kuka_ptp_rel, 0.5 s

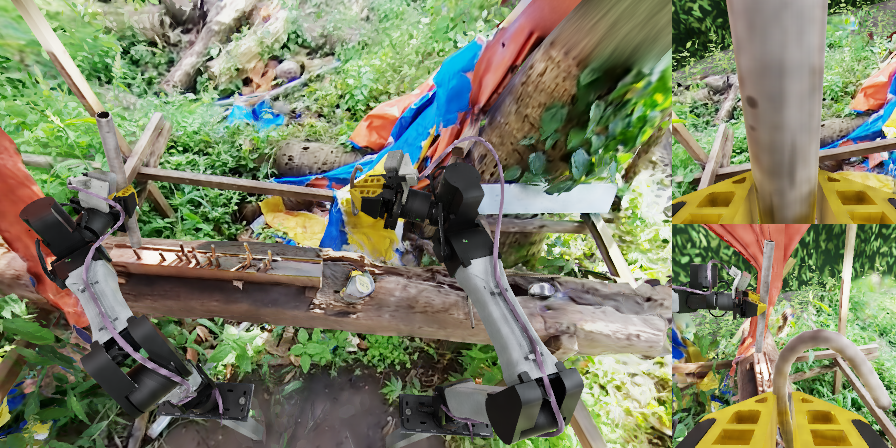R joints 18 76 77 -2 -57 -1, 306 -37 433, 26 97 -2, 96 -26 -2, 7. L joints 46 77 62 -1 51 22, 359 469 329, 98 -9 -16, -12 -98 -18, 26. Camera -135 -11 971, 56 1 -83, 6 -100 2

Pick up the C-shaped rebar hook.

R: PTP_REL {A1 -0.16, A2 0.09, A3 0.25, A4 -0.29, A5 -0.47, A6 -0.16}
R: GRIP(0.0)
L: PTP_REL {A1 0.10, A2 0.19, A3 0.13, A4 -0.17, A5 0.07, A6 0.00}
L: GRIP(0.0)
